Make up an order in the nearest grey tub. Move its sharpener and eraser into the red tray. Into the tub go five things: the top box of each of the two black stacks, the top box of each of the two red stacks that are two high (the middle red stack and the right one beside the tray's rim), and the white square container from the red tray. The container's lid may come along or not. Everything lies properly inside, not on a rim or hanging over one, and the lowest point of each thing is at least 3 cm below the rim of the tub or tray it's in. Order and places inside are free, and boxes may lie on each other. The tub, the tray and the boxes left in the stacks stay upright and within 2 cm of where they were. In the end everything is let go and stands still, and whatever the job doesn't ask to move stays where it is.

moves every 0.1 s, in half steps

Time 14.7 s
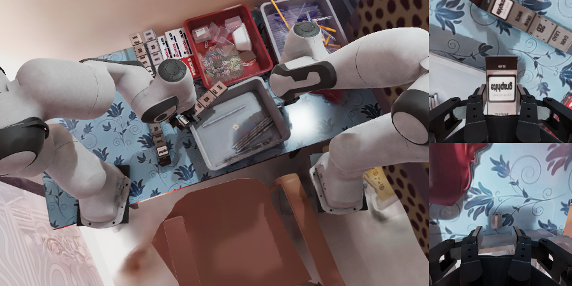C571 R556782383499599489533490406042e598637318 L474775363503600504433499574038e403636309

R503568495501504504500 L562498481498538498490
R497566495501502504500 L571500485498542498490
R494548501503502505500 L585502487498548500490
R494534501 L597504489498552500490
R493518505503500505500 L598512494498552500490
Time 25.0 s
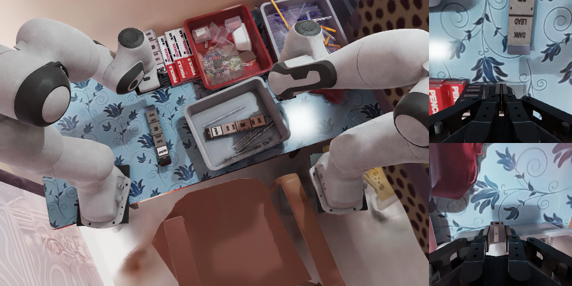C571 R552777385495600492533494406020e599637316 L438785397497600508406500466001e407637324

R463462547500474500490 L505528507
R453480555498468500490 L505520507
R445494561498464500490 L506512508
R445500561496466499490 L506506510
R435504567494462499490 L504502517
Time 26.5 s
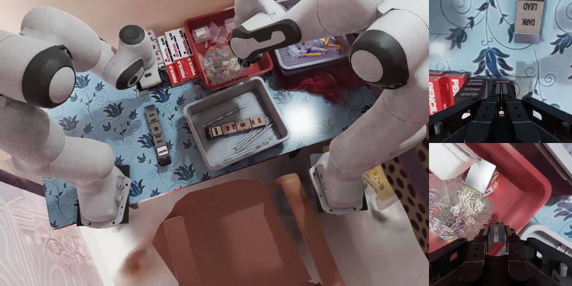C571 R521775416501600492585495447020e584643349 L438788402498600508407501464001e407639333

R439514554496464499490 L487500513
R448538541496474499490 L485498513
R458560531496482499490 L485498513
R466558523496488499490 L485498513
R473572519498492502490 L485492513
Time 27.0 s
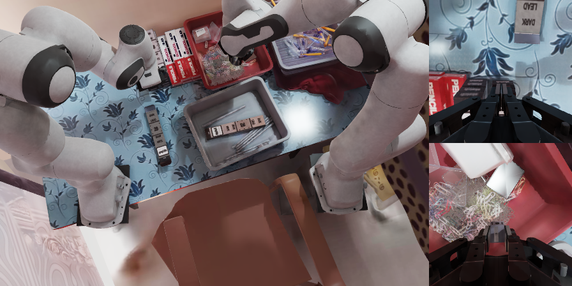C571 R515784421504599490591492459020e579649360 L438788402498600508407501464001e407639333

R478580517500494502490 L485486513
R482560516 L485486513
R484552515 L483480512498504502499
R484542517 L479476510500506500499
R483524519505500503490 L470476505500510500499
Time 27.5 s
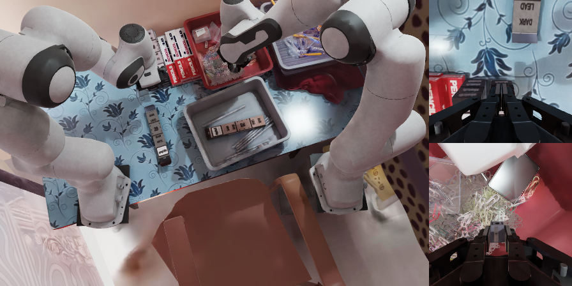C571 R515795421504599488592491461020e576655367 L437788402497600507406500466001e407639332

R483512519505500503490 L463476502500514500499
R486504517505500503490 L455476500502516500499
R486504515505500503490 L451476497502516498499
R486504515 L461476499504510499499
R488504516 L472476504504506499499
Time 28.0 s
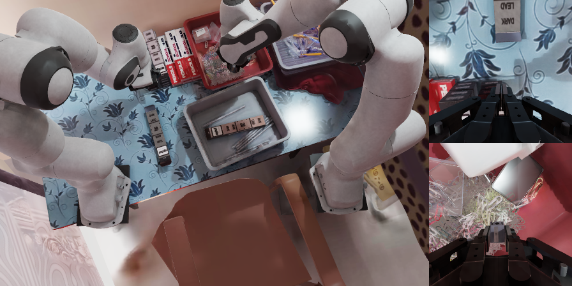C571 R514796422504599489592492462020e575655368 L433788401497600505404499473001e406638331

R489504512 L484480496504504499499
R492504508 L492482492505502497499
R495504505 L493484486505502497499
R498504502 L493486486
L496488481
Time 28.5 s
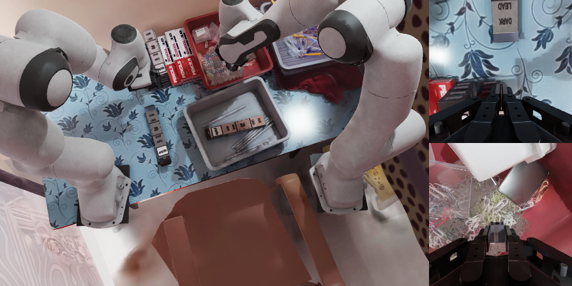C571 R512796423503600490592494462020e575656368 L432788400497600506403499474001e406638330

R502504500 L498490475
R502504500 L499492469
R502504500 L502494466
L504494466
L505492470
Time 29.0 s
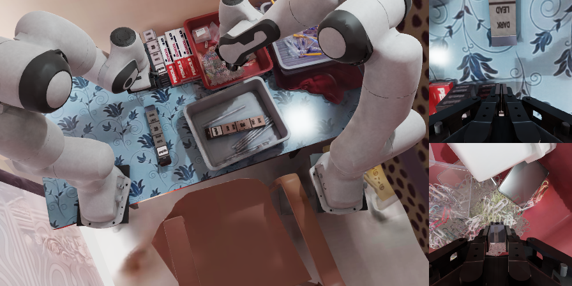C571 R512796423503600490592494461020e575656368 L432788399498600506403499474001e406638329

L504490474
L505490479
L504490480
L504490480
L502490482
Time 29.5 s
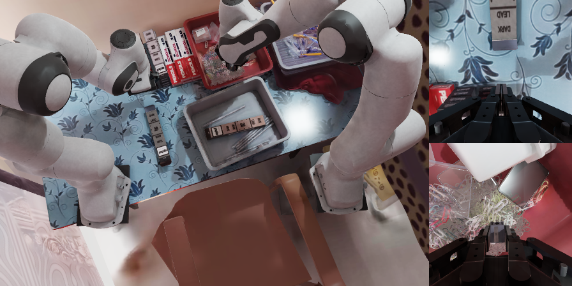C571 R512796423503600490592494461020e575656368 L432788397498600506403500474001e406638328

L501492488
L497494493
R502504498
R502504498
R502504498
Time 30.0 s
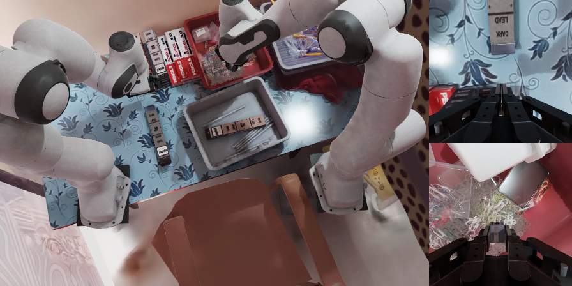C571 R512796423503600491592494461020e575656368 L432787395498600508403500475001e406637324

R502504498 L502504502
R502504498 L502504502
R502504498 L502504502
R502504498 L502504502
R502504498 L502504502
R502504498 L502504502
R502504498 L502504502
R502504498500500500514 L502490502498500498499
R502504498500500500513 L502474502497498493499
R502504498500500500513 L502454511497498487540
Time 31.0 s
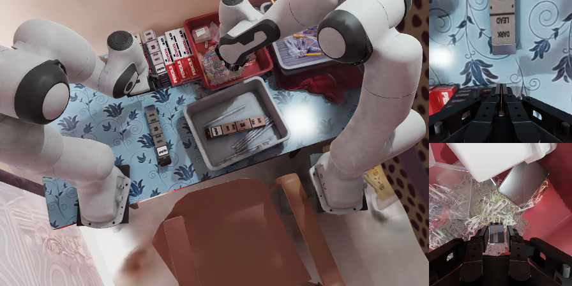C571 R512796423503600491592494461026e575656368 L432787395500600507403502474001e406637324

R502502498498500500507 L498434516496498483540
L491438531496498483540
R503498497 L488450542494498482540
R500478498 L487468546493500484537
R500458500 L490484545493500484528
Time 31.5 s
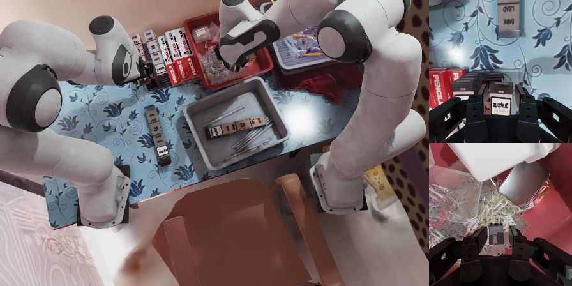C571 R512796423502600491592494461033e575656368 L430778403511599506405513472042e403636320

R500428502 L497492530494500490520
R502400502 L503498515493502494512
R502380498 L507500504493502496500
R511380468498492500531 L510500500493502496500
R519390435496482501531 L509498498495502497500
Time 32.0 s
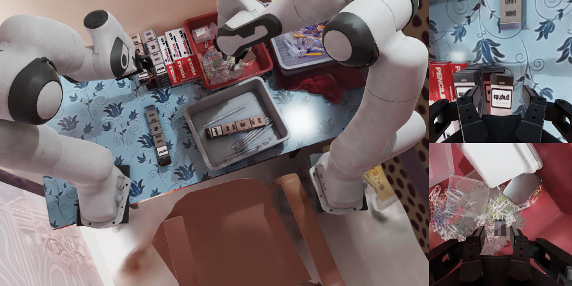C571 R511785426503600492592494462041e577652364 L429778406514599505405515472058e403636322

R526410420496478501528 L506498499
R538436398494474499519 L504496499
R548454388494472499510
R552466381494470499500
R546468406496478499500
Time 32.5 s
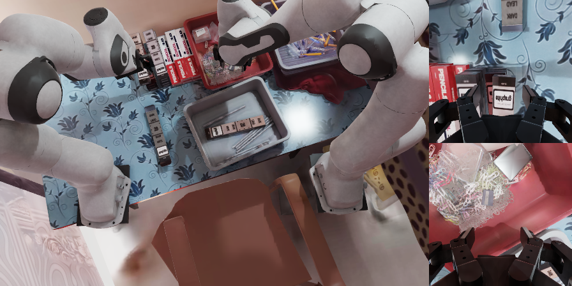C571 R513780411505599491597492476064e580646354 L430778406515599503405516472058e402636322

R545470410500478502500
R543470409500476502500
R544472397501472504500
R539472419502478502500
R540474415503478503500
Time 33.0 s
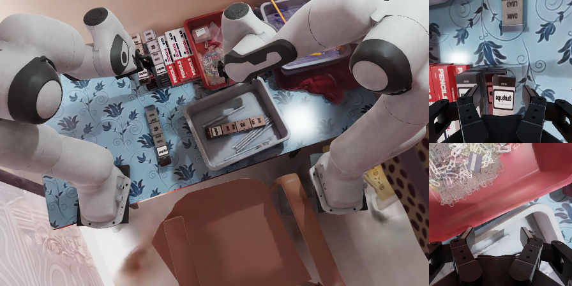C571 R518779397507599490599492490064e583642344 L430778406515599503405516472058e402636322

R541474411503476503500
R541476399502472502500
R537476418503478503500
R537476416503476503500
R540478415503474503500
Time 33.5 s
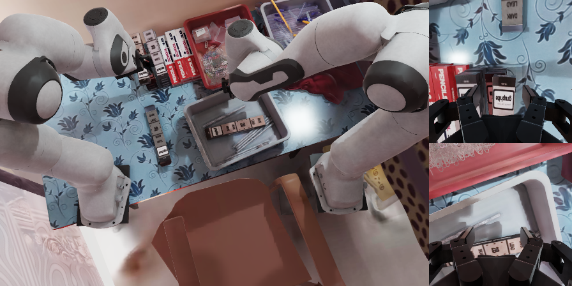C571 R521779383509599490600491503064e586639334 L430778406515599503405516472058e402636322

R545480403503472503500
R538480424503478503500
R540480423505476503500
R541482419505474503500
R544484407503472505500
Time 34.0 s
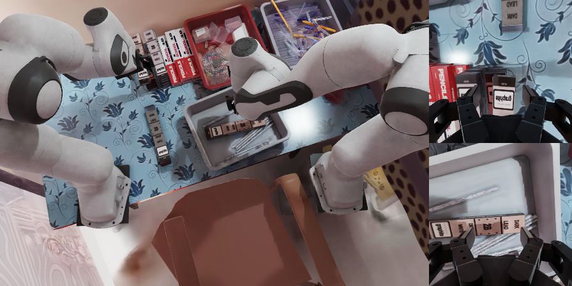C571 R524778370510599491598491516064e590637325 L430778406515599503405516472058e402636322

R539484427503478503500
R543488428505476503500
R546492424505474503500
R548496416503472503500
R541494438505478503500
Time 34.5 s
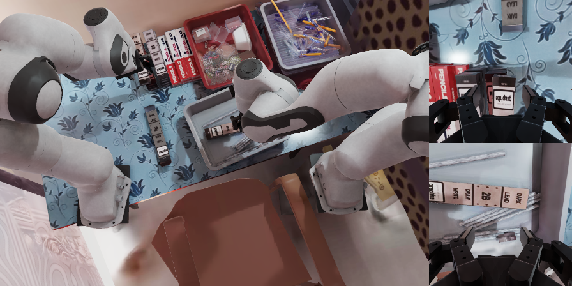C571 R529779354512599492594491532064e596637315 L430778406515599503405516472058e402636322

R541508454505484505500
R540518468505490505500
R539526472503492505500
R537526473503492503500
R529518480503494503500
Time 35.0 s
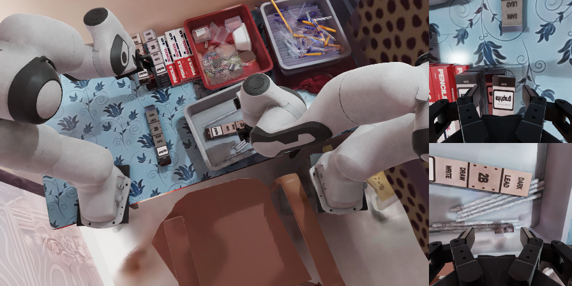C571 R533783348511599494592492538064e598637312 L430778406515599503405516472058e402636322

R524518485
R521518490
R520520492
R521520490
R519520490
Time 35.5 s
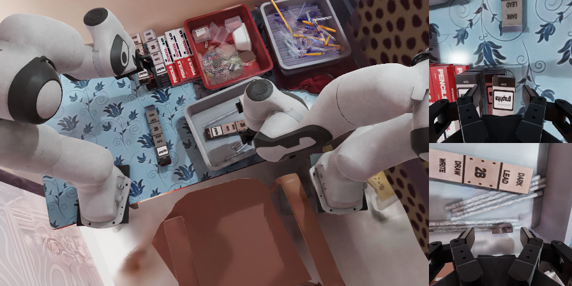C571 R535786347511599495592492539064e597637313 L430778406515599503405516472058e402636322

R518520492
R518516492
R516512493
R515506495
R513502497
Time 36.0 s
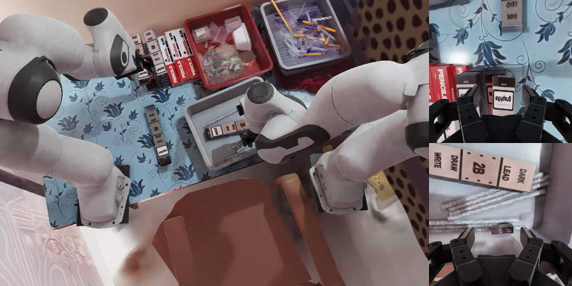C571 R535788346511599495592492539064e595637315 L430778406515599503405516472058e402636322

R513500499
R513500499
R512500501
R512498503
R509496506
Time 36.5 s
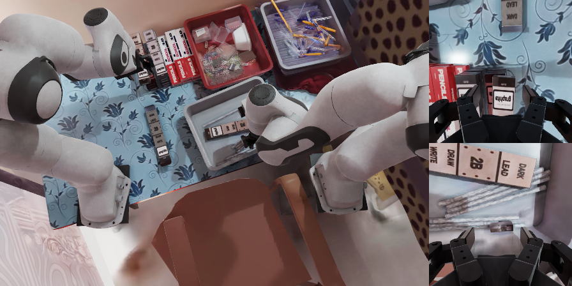C571 R536789345511599494592492538064e595637314 L430778406515599503405516472058e402636322

R504494509
R502494509
R501494504
hold
hold
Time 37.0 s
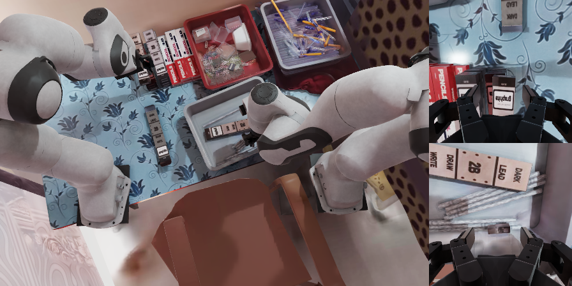C571 R537788346510599496592493539064e596637313 L430778406515599503405516472058e403637323

hold
R501502496
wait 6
R501514496 L499510504499500506500
R503526495 L499520506497500512500
R505536495 L498530508494502517500
R502542498 L497540512493500521500
R500540502 L497536514494500517500
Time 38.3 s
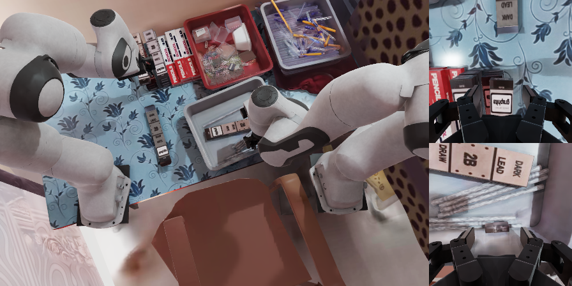C571 R538791345511599495591492540064e593637315 L430780405509600502404509474058e403637324

R497538503 L500528518495498511500
R495534505 L500518518496498507500
R493532503 L498512518497496505500
R493524503 L498520518
R491518502 L498526516
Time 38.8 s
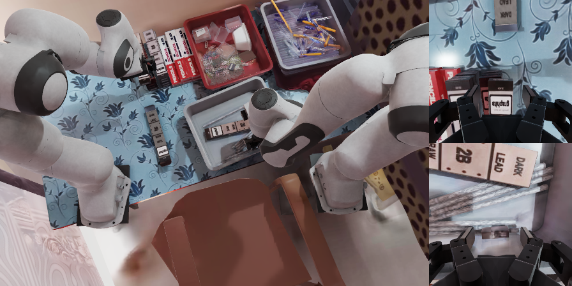C571 R539796345512599494591491540064e588638321 L430782405506600501404506474058e404637327

R491512502 L501530515
R489508504 L501530513
R489508504 L502530511
R489508504 L502524511
R491506502 L502524511
